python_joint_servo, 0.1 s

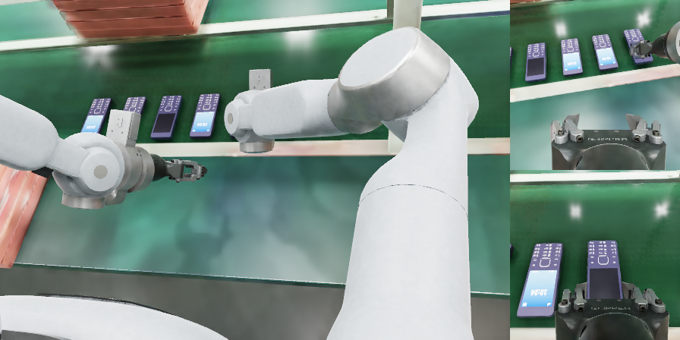R joints -166 -86 84 64 140 2 43, 671 3 15, 62 0 -79, 0 -100 -1, 54. L joints 125 65 -46 -121 -148 -18 -26, 468 160 122, 54 -10 -84, -18 -98 0, 75. Camera -2 -214 863, 51 26 -82, 14 -97 -22
right.servo_j([-2.906, -1.506, 1.462, 1.111, 2.446, 0.040, 0.756])
right.gripper.move(0.054)
left.servo_j([2.181, 1.132, -0.810, -2.120, -2.591, -0.315, -0.461])
left.gripper.move(0.075)

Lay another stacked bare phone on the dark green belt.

right.servo_j([-2.898, -1.511, 1.440, 1.113, 2.463, 0.047, 0.740])
right.gripper.move(0.075)
